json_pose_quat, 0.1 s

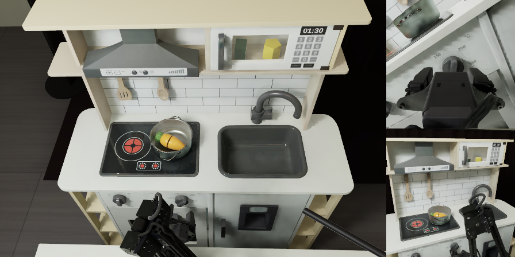R 200 86 -55, 99 -9 -11, -13 -84 -53, 51. Camera -200 12 830, 61 3 -79, -2 -100 -5
{"arm": {"position": [0.200, 0.086, -0.055], "rotation": [0.156, -0.707, 0.237, -0.647], "gripper": 0.051}}

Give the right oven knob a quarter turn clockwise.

{"arm": {"position": [0.199, 0.087, -0.061], "rotation": [0.163, -0.702, 0.249, -0.646]}}
